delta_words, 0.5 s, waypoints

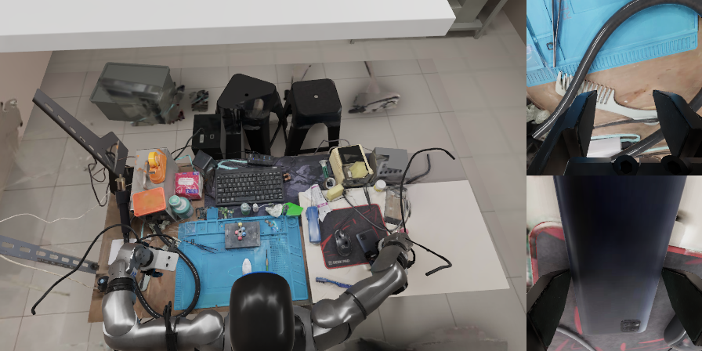R 377 1011 192, -4 100 1, -94 -4 -35, 73. L -327 923 140, 17 99 -3, -14 -1 -99, 47. Camera 1045, -1 90 44, 100 2 0

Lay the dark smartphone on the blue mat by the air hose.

R right 8 up 19 near 9 tipnear 1 cw 1 tipright 3 close 40 L right 0
